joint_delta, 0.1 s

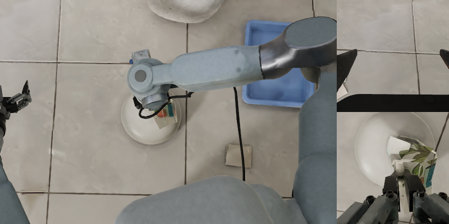R joints 2 66 -73 93 148 -10 69, 369 -24 159, 1 0 -100, -4 -100 0, 9. L joints 70 -70 -44 -92 -4 30 31, 536 331 214, 78 -22 -59, -26 -96 1, 101. Camera 96 12 1440, 19 -6 -98, -29 -96 0

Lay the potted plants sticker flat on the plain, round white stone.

R476533500463487502493491
